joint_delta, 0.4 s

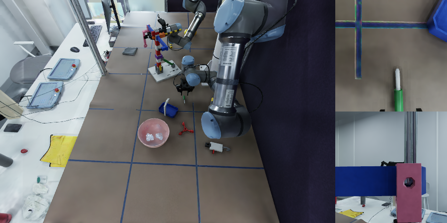R joints 28 -62 80 8 51 23, 596 -132 281, 87 49 1, 49 -87 1, 13. L joints -20 -99 -117 -99 -103 -168, 276 263 52, 1 0 -100, 100 4 1, 43. Camera 360 1117 1016, 3 -58 -82, -100 -4 -2

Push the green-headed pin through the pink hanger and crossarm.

R500500500500500500487 L505496526477504496501
